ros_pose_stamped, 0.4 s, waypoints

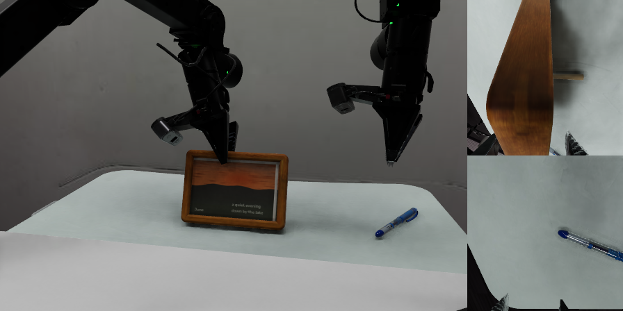R 310 -242 136, -26 9 -96, 92 -29 -28, 35. L 352 13 107, -35 -33 -88, 93 -3 -36, 48. Camera -310 -108 279, 96 16 -24, 16 -99 0
right_pose: {position: {x: 0.3102, y: -0.2422, z: 0.1356}, orientation: {x: -0.799, y: -0.585, z: 0.078, w: 0.116}}
right_gripper: {position: 0.0353}
left_pose: {position: {x: 0.3524, y: 0.0135, z: 0.1071}, orientation: {x: -0.674, y: -0.695, z: 0.249, w: 0.009}}
left_gripper: {position: 0.0484}

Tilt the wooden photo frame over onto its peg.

right_pose: {position: {x: 0.3101, y: -0.2420, z: 0.1355}, orientation: {x: -0.798, y: -0.586, z: 0.078, w: 0.117}}
right_gripper: {position: 0.0364}
left_pose: {position: {x: 0.3590, y: 0.0404, z: 0.1582}, orientation: {x: -0.682, y: -0.697, z: 0.221, w: -0.019}}
